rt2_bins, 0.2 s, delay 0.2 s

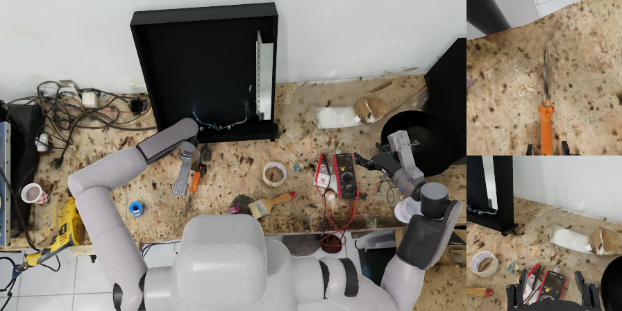R 363 -433 283, 75 29 -59, 35 -94 -1, 70. L 401 124 59, -12 4 -99, 26 97 0, 43. Camera -15 -11 1312, 36 -1 -93, -6 -100 -2

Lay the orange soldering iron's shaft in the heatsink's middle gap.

0 128 128 128 128 128 128 0 127 128 119 128 128 128 95
